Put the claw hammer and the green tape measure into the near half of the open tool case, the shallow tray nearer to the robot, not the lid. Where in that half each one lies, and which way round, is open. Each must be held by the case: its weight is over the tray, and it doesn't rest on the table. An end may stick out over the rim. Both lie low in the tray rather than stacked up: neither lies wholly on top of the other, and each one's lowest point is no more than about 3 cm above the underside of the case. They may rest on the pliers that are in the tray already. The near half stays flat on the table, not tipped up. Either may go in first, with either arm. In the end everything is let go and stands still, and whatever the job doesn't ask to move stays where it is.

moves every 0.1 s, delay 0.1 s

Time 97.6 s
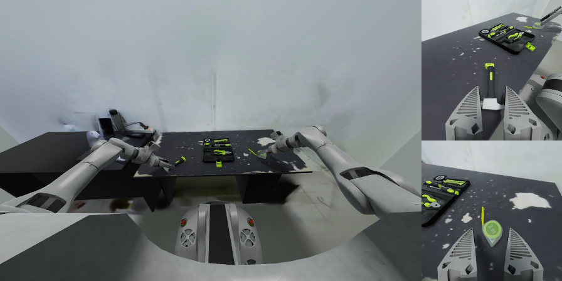C533 R598641427478577559594501534098e593571297 L431641400547576545570499429073e394558278 E500533

R498515512 L507516509
R498512512 L506513509
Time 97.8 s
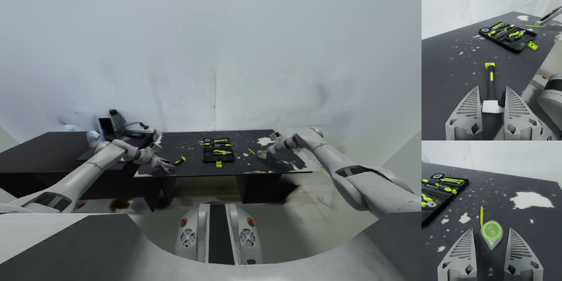C533 R597644429478578559594501534098e592570299 L433645401547576544570499429073e395559280 E500533

R499506508501500499460 L503506506500501500460
R500501504501500499460 L501501504500501500460
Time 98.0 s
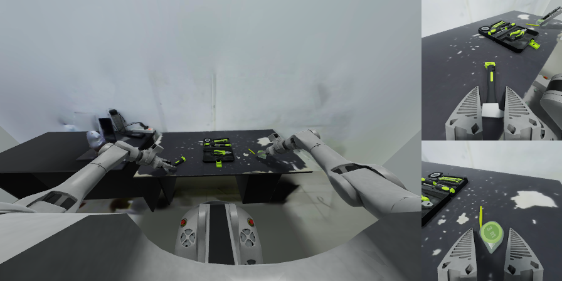C533 R597646430478577559594501534081e590570300 L434647402547576544570499428053e396559281 E500533

R501499502500500499460 L500498502500500501460
R501499502500500500460 L501499501500500501470
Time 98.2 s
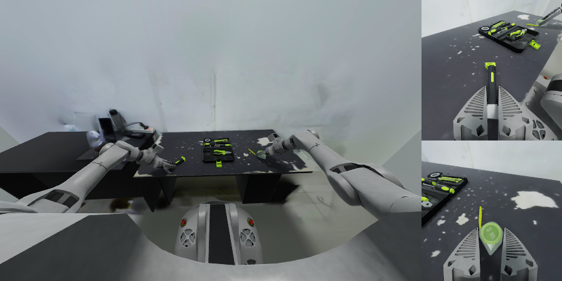C533 R597646430478577559594500534069e590570300 L433646403547576544570499428031e397559282 E500533

R501499502500500500460 L500500501500500501471
R500499501501499499460 L499501500500500501471
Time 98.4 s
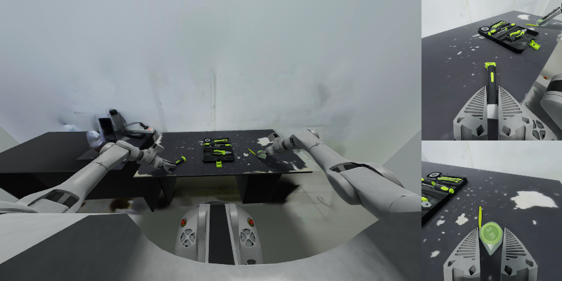C533 R597646430478578559594501534069e590569300 L434646403547577544570499428030e397559282 E500533

R499484501 L501485501
R498471500 L502470501
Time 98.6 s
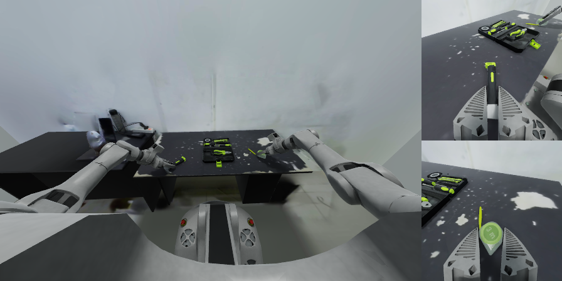C533 R596644431478577560594499535069e591569300 L434645403546577544570499428030e396558281 E500533

R496464499 L505462502
R491465499 L510461503
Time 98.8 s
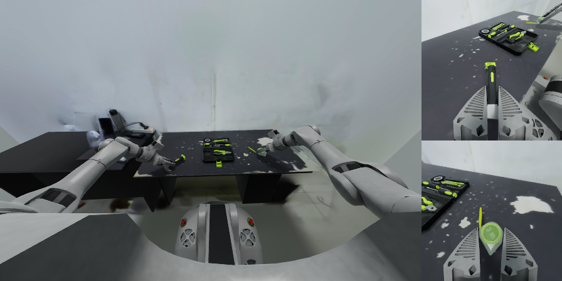C533 R596637431479577560594499535069e592569300 L434638403546577544570500428030e395557281 E500533

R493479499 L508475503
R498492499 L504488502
